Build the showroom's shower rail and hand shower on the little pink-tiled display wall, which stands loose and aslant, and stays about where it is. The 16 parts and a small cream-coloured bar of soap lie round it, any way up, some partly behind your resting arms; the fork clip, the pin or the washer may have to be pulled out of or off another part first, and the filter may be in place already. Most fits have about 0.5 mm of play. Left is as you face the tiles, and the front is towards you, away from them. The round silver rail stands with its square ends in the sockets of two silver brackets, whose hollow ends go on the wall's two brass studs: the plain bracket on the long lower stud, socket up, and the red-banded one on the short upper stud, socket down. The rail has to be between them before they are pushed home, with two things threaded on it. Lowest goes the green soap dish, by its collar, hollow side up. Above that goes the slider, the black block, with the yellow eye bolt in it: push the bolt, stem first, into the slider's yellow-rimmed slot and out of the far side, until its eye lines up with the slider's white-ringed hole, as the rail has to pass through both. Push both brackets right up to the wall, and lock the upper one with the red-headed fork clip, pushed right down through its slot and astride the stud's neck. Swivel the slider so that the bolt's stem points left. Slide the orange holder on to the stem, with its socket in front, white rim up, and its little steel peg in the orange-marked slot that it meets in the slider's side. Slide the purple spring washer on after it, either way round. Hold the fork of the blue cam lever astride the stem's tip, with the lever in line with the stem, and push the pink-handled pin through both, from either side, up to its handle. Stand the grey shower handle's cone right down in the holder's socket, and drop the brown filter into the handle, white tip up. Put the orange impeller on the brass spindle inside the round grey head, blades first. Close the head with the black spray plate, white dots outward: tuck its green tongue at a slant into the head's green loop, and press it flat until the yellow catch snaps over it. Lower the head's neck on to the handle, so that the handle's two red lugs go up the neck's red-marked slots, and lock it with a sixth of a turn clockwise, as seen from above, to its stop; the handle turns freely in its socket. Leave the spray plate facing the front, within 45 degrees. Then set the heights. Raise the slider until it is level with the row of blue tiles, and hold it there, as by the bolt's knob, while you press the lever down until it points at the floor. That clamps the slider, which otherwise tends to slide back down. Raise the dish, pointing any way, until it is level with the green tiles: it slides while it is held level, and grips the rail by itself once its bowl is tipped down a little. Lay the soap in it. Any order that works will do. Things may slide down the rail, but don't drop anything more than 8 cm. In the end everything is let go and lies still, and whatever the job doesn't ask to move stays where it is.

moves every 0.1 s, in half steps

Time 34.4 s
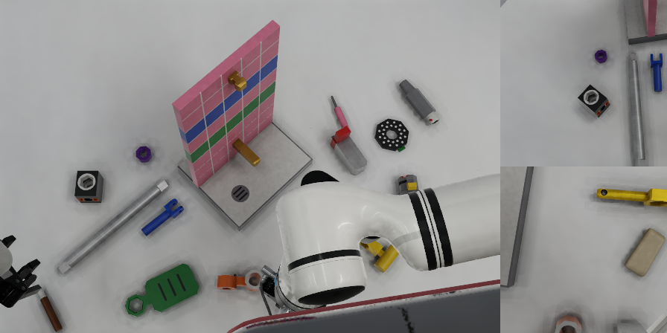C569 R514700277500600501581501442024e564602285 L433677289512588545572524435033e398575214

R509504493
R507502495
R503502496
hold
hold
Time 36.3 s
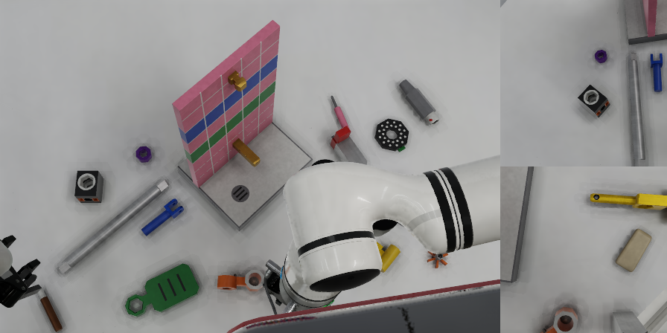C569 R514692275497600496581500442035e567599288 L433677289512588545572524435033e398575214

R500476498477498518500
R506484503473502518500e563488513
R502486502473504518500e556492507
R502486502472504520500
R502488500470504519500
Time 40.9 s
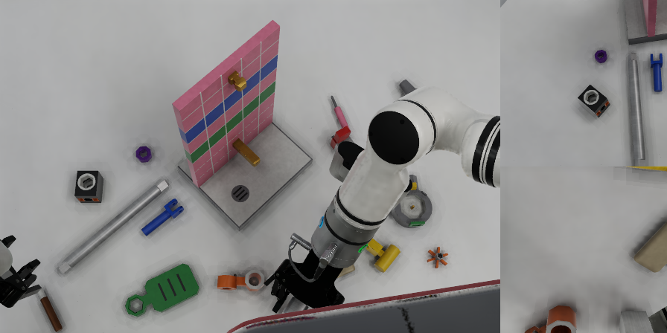C569 R514703275472587459582500443035e577605283 L433677289512588545572524435033e398575214

R500504498
hold
Re499492506
Re499492508
R501500508
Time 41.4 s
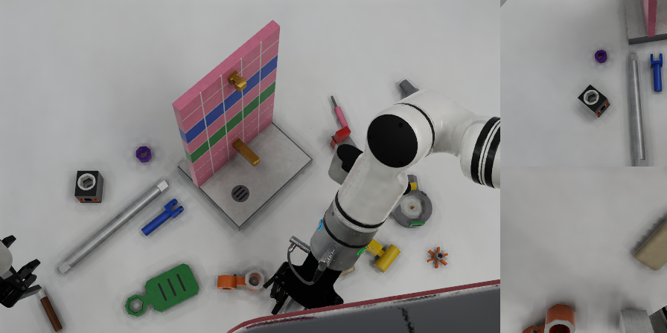C569 R514703274472587459582500443035e576605284 L433677289512588545572524435033e398575214

R503500505
hold
hold
hold
hold
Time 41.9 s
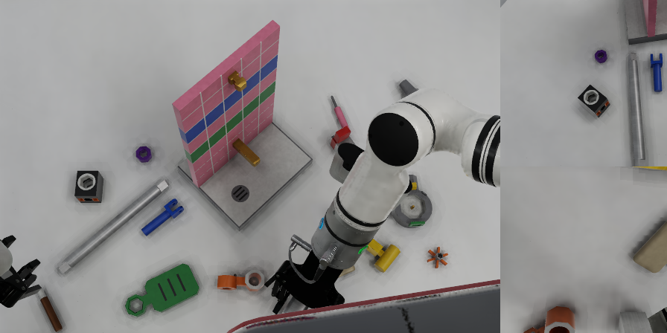C569 R514703274472587459582500443035e576605284 L433677289512588545572524435033e398575214

R500500502500500500465
R500500500500500500465
R500502500500500500477
R500502500500500500477
R500500500500500500477
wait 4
R500492500 L510504504500504502500
R500484500 L521508508499506504500
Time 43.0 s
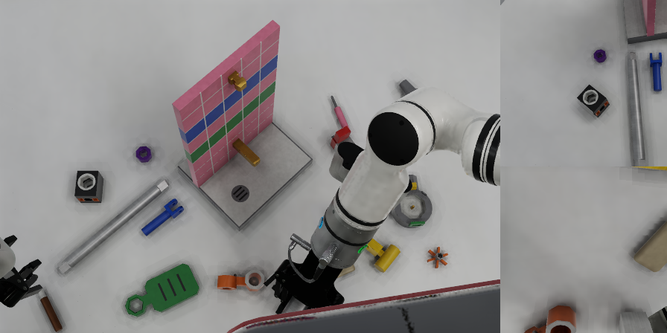C569 R514702275472587459582500443024e577604284 L434678290512589545571524434033e398576215

R500478500 L531508511498508502500
R502478500 L531508511498508502500
R502480500 L524508512498508502500
R502482502502498502490 L525510510498508502500
R502484502503498505490 L527508511498508502500
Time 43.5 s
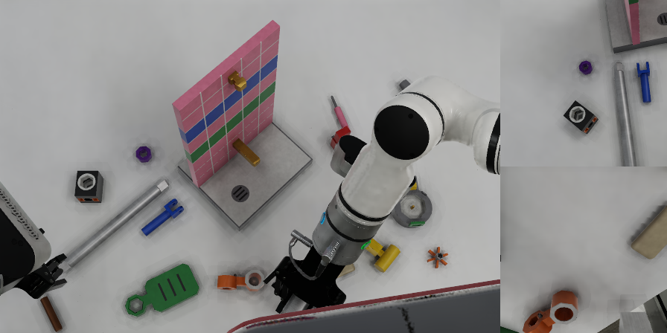C569 R514697275471587460583502444024e580602286 L441680292513590542566524428033e400581220

R502486502503498505490 L529508511498508502500
R502486502504498503490 L527510511497508504500
R502486502504498503490 L525510510497508504500
R501488504507496505490 L527508511500508502500
R503490507511494508490 L527508511500508502500
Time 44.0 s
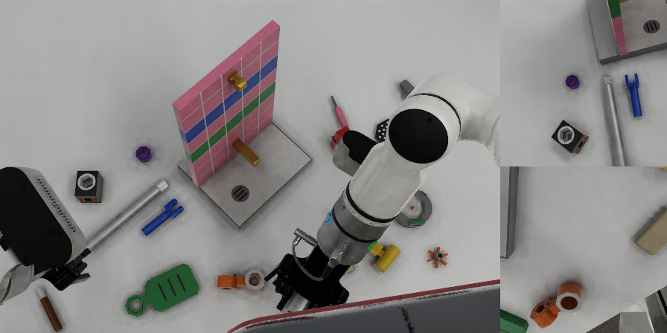C569 R514694275469588463584508447024e584601286 L447682294514591540560524424033e402585227

R501490506511494508490 L527510509498508502500
R503492507511494508490 L526510513498508502500
R501492506511494508490 L525510510498508502500
R503494507511494508490 L527510511498508502500
R503494507511494508490 L527510511498508502500
